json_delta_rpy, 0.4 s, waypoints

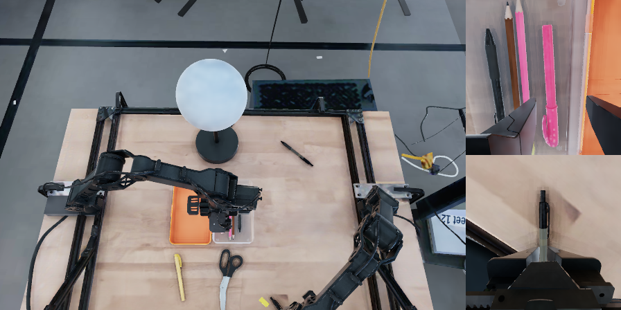R -326 -164 13, -1 1 -100, 61 -79 -2, 9. L -26 35 67, 1 0 -100, -1 100 0, 38. Camera -295 6 1051, 42 -1 -91, 1 -100 1

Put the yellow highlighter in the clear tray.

{"right": {"position": {"x": 6.8, "y": 2.0, "z": 21.3}, "rotation": {"roll": -0.2, "pitch": -0.5, "yaw": 0.7}, "grip": 0.00}, "left": {"position": {"x": -85.9, "y": 56.4, "z": 3.6}, "rotation": {"roll": 0.2, "pitch": 0.5, "yaw": 5.6}, "grip": 0.49}}
